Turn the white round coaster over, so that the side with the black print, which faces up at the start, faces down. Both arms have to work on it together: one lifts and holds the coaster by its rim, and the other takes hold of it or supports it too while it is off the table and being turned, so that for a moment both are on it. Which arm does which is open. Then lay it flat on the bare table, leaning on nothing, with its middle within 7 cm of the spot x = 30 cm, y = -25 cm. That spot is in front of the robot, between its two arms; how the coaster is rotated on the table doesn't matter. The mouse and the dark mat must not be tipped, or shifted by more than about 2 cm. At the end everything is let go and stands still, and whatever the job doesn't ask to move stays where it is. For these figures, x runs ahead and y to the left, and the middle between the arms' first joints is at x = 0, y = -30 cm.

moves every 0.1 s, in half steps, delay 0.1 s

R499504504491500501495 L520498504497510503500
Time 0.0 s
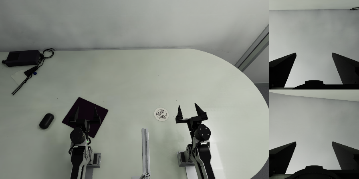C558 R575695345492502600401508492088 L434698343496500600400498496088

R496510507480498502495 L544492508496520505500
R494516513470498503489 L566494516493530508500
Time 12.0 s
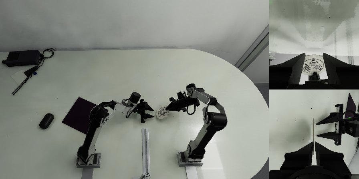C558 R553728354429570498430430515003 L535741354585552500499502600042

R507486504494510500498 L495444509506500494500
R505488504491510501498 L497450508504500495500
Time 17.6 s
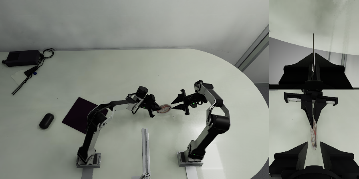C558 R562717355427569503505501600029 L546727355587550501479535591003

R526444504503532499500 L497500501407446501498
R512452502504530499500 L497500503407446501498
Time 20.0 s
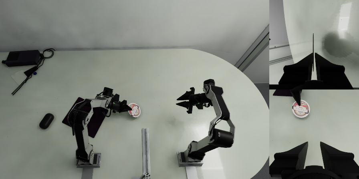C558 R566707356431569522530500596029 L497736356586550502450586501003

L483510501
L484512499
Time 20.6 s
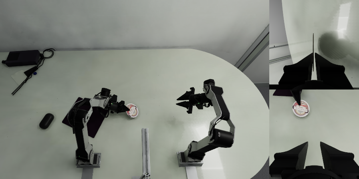C558 R566707356431569522530500596029 L494739356586551502449586501003

L494500498
L496500499
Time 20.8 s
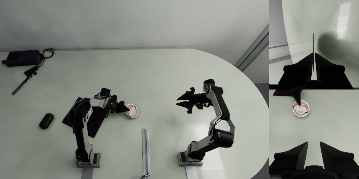C558 R566707356431569522530500596029 L494739356586551502449586501003

L496500499
L496500499
hold
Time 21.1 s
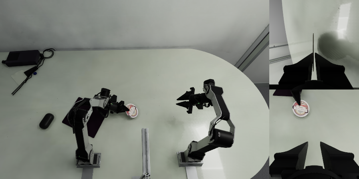C558 R566707356431569522530500596029 L494739356586550502450586500003

hold
hold
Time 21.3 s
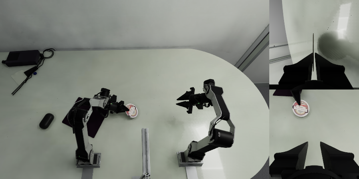C558 R566707356431569522530500596029 L493739356586550502450586500003

hold
L498500499500500500520
L496500499500500500520
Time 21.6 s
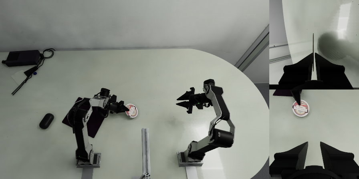C558 R566707356431569522530500596029 L493739356586550502450586500007

L496500499500500500536
L494500500500500500524
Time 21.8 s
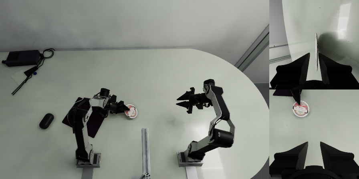C558 R566707356431569522530500596029 L493739356586550502450586500031

L494500500500500500535
L493500502500500500523
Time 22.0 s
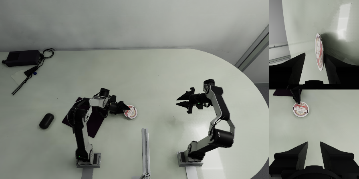C558 R566707356431569522530500596029 L492739355586550502450586500054

L491500501502500501527
L489500501500500500516
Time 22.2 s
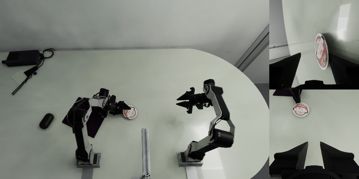C558 R566707356431569522530500596029 L492740355586550501450586501072

L480494502500500500509
L473492504
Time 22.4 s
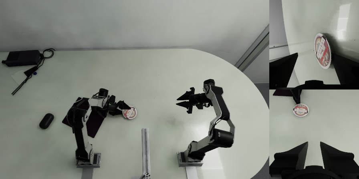C558 R566707356431569522530500596029 L490740354586551500449586500080

L462470506
L457448509
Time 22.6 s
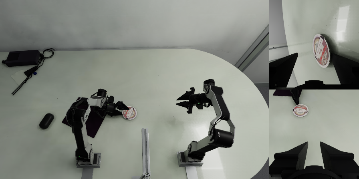C558 R566707356431569522530500596029 L487739353586551499449586499080

L460426512
L465418516506496500500
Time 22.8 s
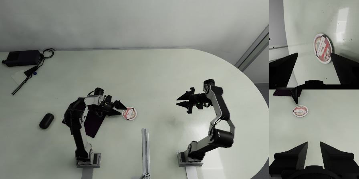C558 R566707356431569522530500596029 L483734353586551498449586498080

L479442514506496500500
L490470511506496500500
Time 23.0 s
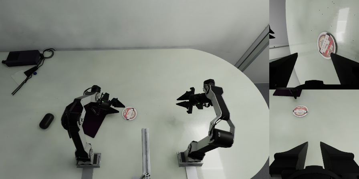C558 R566707356431569522530500596029 L481727354586551500449586499080

L498490506
L499496504
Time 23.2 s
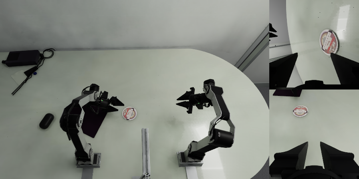C558 R566707356431569522530500596029 L481727354586551501449586499080

L499498504
L499498504
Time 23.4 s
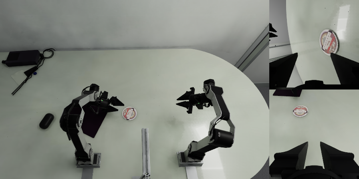C558 R566707356431569522530500596029 L481727355586551501449586499080

hold
hold
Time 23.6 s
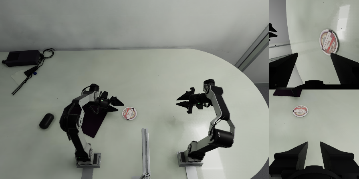C558 R566707356431569522530500596029 L481727355586551501449586499080

hold
hold
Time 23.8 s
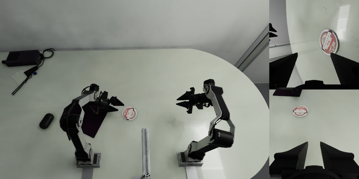C558 R566707356431569522530500596029 L481727355586551501449586499080

hold
hold
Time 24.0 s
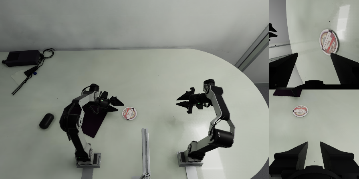C558 R566707356431569522530500596029 L481727355586551501449586499080

hold
hold
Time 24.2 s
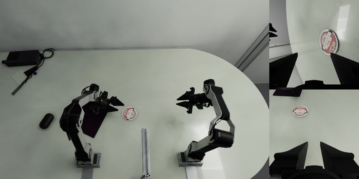C558 R566707356431569522530500596029 L481727355586551501449586499080

hold
hold
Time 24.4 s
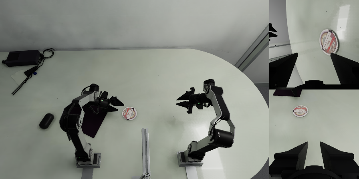C558 R566707356431569522530500596029 L481727355586551501449586499080

done
